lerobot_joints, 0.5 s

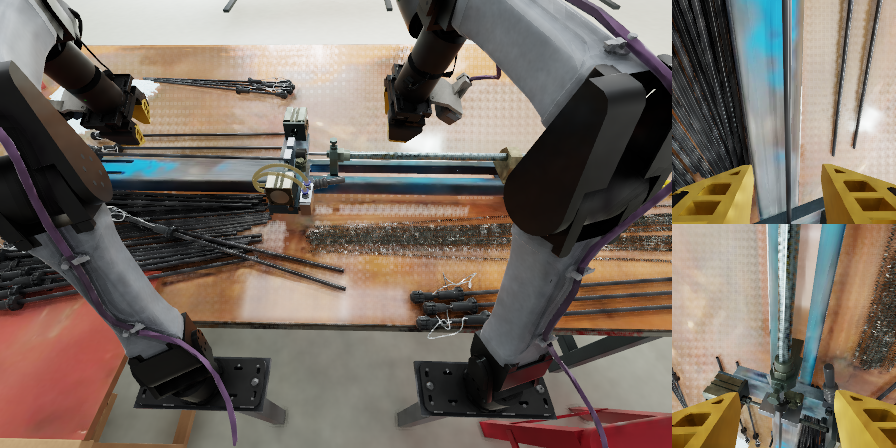R joints 17 109 116 -76 -6 103, 401 -89 229, 30 21 -93, -95 -5 -31, 49. L joints 26 112 116 -75 9 -65, 402 398 211, 36 -1 -93, 93 -1 36, 36. Camera -82 1 551, 60 2 -80, 2 -100 -1
{"right_j1.pos": 17.0, "right_j2.pos": 109.1, "right_j3.pos": 115.7, "right_j4.pos": -76.5, "right_j5.pos": -6.4, "right_j6.pos": 103.4, "right_grip.pos": 52, "left_j1.pos": 26.4, "left_j2.pos": 111.6, "left_j3.pos": 115.6, "left_j4.pos": -75.0, "left_j5.pos": 9.5, "left_j6.pos": -64.6, "left_grip.pos": 39}

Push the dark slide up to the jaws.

{"right_j1.pos": 16.9, "right_j2.pos": 109.7, "right_j3.pos": 116.4, "right_j4.pos": -77.0, "right_j5.pos": -6.6, "right_j6.pos": 103.3, "right_grip.pos": 52, "left_j1.pos": 26.4, "left_j2.pos": 111.6, "left_j3.pos": 115.6, "left_j4.pos": -75.0, "left_j5.pos": 9.5, "left_j6.pos": -64.7, "left_grip.pos": 39}
